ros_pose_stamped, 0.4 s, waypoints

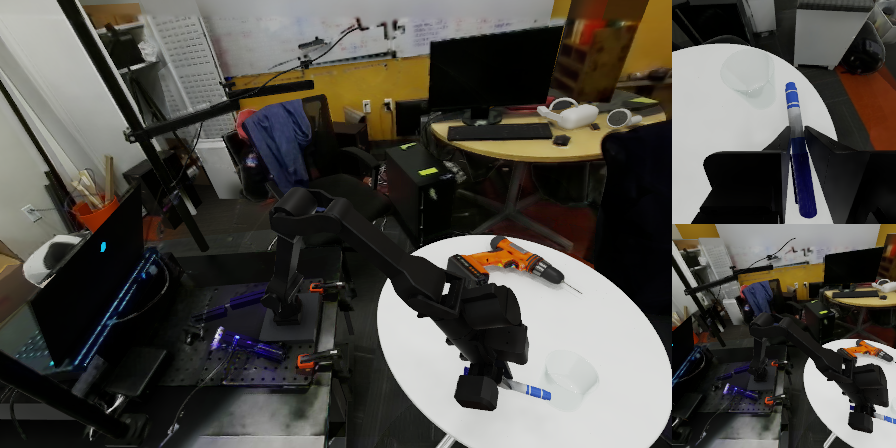R 452 -197 103, 55 -27 -79, -44 -90 0, 12. Camera 259 -464 706, -15 77 -62, 98 5 -16
pose: {position: {x: 0.4520, y: -0.1972, z: 0.1032}, orientation: {x: 0.922, y: -0.211, z: 0.317, w: 0.075}}
gripper: {position: 0.0124}

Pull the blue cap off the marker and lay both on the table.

pose: {position: {x: 0.4519, y: -0.1974, z: 0.0771}, orientation: {x: 0.923, y: -0.203, z: 0.318, w: 0.072}}
gripper: {position: 0.0000}
